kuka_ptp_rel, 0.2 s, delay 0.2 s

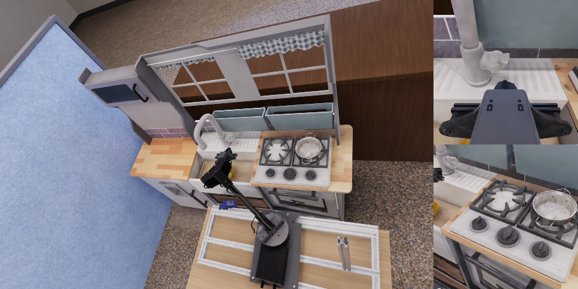R joints 56 31 26 -108 55 147, 320 265 45, 94 2 -33, 2 -100 0, 0. Camera -202 -259 966, 45 49 -75, 27 -87 -41

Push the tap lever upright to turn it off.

PTP_REL {A1 -1.96, A2 -1.20, A3 -2.08, A4 2.05, A5 -3.96, A6 -4.78}
